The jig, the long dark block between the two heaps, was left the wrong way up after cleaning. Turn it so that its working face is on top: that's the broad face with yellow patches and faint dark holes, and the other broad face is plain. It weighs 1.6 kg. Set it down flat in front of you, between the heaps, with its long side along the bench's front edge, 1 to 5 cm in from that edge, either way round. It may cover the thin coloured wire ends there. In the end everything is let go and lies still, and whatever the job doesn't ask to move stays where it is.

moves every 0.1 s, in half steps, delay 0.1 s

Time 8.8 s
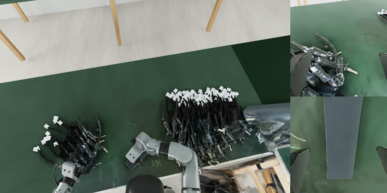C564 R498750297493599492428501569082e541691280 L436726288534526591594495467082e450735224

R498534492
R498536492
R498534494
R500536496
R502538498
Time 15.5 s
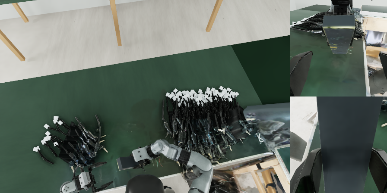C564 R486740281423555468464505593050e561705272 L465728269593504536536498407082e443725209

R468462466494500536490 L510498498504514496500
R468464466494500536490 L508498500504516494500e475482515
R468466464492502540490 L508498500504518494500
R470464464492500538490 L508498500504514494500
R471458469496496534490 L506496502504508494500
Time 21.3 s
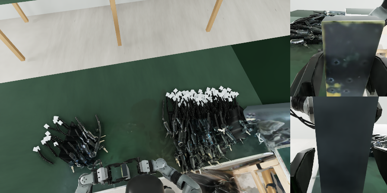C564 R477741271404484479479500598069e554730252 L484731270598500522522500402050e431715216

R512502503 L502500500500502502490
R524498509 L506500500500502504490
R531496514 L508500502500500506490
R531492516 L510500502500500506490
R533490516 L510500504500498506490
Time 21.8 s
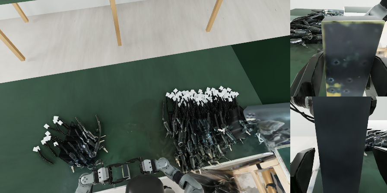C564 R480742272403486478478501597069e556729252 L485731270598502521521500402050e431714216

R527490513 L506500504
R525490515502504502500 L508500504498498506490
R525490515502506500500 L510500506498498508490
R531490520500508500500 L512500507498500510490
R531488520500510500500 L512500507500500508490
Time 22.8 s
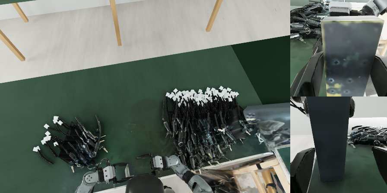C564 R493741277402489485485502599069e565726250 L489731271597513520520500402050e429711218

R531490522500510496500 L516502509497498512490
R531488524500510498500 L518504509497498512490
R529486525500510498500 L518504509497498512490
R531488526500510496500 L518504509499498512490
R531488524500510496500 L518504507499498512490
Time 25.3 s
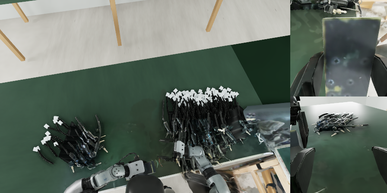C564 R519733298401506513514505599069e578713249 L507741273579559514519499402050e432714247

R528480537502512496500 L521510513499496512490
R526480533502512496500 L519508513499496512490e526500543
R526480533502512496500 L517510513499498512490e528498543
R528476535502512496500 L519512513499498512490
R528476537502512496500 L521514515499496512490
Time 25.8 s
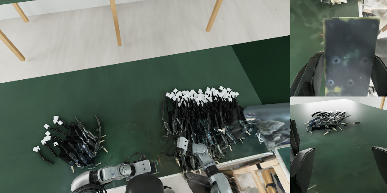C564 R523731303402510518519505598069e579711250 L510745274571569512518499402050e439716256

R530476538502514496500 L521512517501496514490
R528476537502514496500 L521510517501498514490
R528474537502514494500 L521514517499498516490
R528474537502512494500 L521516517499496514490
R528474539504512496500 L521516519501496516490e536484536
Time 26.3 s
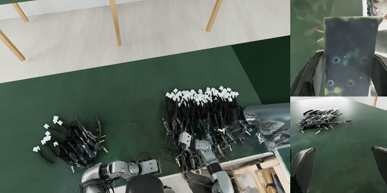C564 R527728308404514524525505597069e580708252 L513751274560579510518498402050e447719263

R526474537504512496500 L521514517501498514490e532478536
R525476531504512498500 L519508517502498510490
R521476529502510498500 L521506519502494506490
R521476531504512498500 L519504519504496506490
R523476531504512496500 L519504517504498508490e525480523
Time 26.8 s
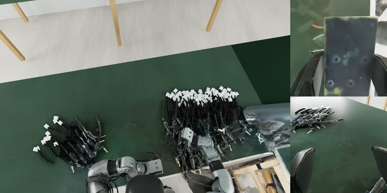C564 R530726313406517529530504595069e580706253 L514757274549587507518498402050e453717268

R523478527504510498500 L519500517504498506490e521474525
R521476527504510498500 L519500519504496504490
R519476525504508498500 L519498519504496502490
R517476523504508498500 L519494519504496500490
R517478521504508498500 L519492519504496500490
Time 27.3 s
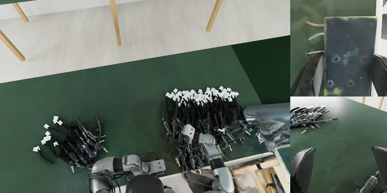C564 R532724317407519532533503594069e579705255 L515761274541591505518498402050e457715271

R517480521504508500500 L519490517506498500490
R515480521504508500500 L519488517e513480515
R515478521504508500500 L519488517506498498490e511478515
R513480517504506500500 L519488517504496496490
R515480517504506500500 L519488519504496498490
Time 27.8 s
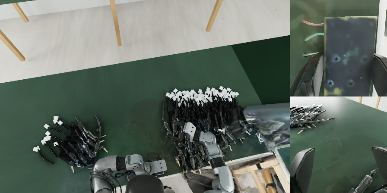C564 R533723319408520534535503593069e579704256 L515763274537593504518498402050e460714272

R515480517504506500500 L517490519506496498490
R511480515504506500500 L517492517506498500490
R509482512504506500500 L513494517
R510482510504504500500 L511498515504498502490
R510482508506504500500 L507500514502498504490
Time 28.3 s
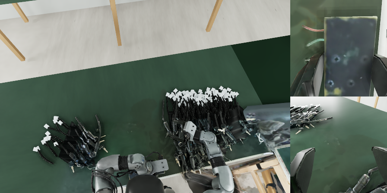C564 R533723320409521535537504593069e579704256 L517763275536593505518498402050e462714273

R510482510506504500500 L507504514502496504490
R508486508 L503506512502496506490
R506490506 L502506510502498504490
R504494504 L500504510
R502496502 L498504508
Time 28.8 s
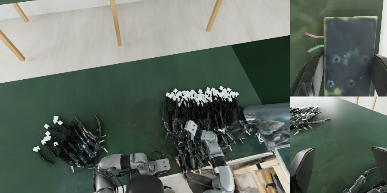C564 R535721321409520537538502592069e579703256 L518764275535593505518498402050e464713274

L498504508
L498504508
L498504508
L498504508
L498504508
L498504508
L498502508
L498502508
L498504508
L498504508
L498504508
L498504508502496504523
L498504508502496504523
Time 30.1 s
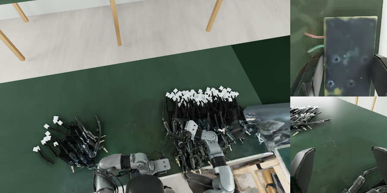C564 R535721321409520537538501592069e579703256 L518764275535594504518498402051e464713274

L496502510504498504520
L491502514506496504500
L491504516506496504500
L491502514504498504500
L493502512
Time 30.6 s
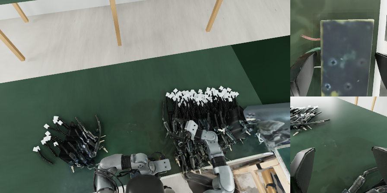C564 R535721321409520537538501592069e579703256 L519764275536593504518497402071e464713274

L489468513504498500500
L483434517
L477394523505498484500
L481372523505502470500
L466370532508502464500
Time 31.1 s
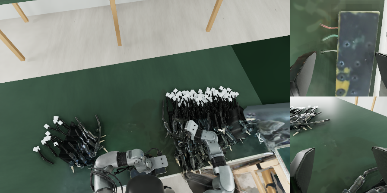C564 R535721321409520537538501592069e579703256 L514754279536593507521499402072e460708274

L468370534508506464500e419428478
L468386538510504468500e427434472
L472400539511502471500
L493436520507504478500
L501462516509502488500
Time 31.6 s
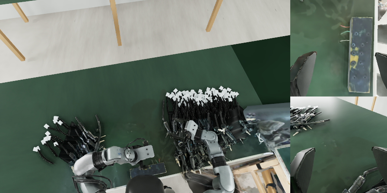C564 R535721321409520537538501592069e579703256 L504733285554584509520497402072e444696270

L510480506506502494500
L508484508506502496500
L508484506506500496500
L508486508506500496500
L506490506
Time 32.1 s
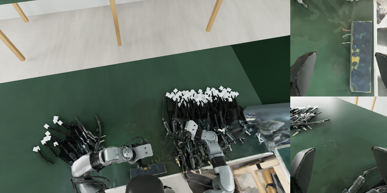C564 R535721321409520537538501592069e579703256 L504731286556582510519498402072e443695269

L504494502
L502494502
hold
hold
hold
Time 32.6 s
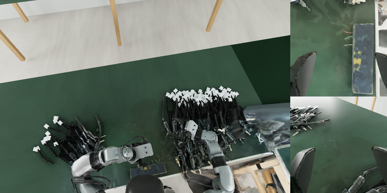C564 R535721321409520537538501592069e579703256 L505729287557581511519500402072e443695269

hold
hold
hold
hold
hold
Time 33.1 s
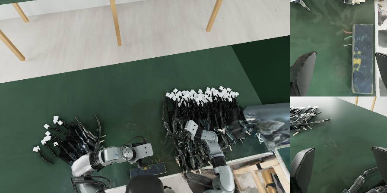C564 R535721321409520537538501592069e579703256 L505729287557581511519500402072e443695269

hold
hold
hold
hold
hold
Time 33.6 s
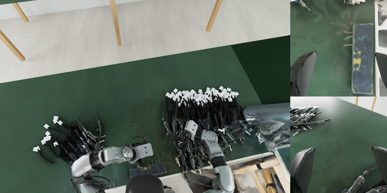C564 R535721321409520537538501592069e579703256 L505729287557581511519500402072e443695269

done
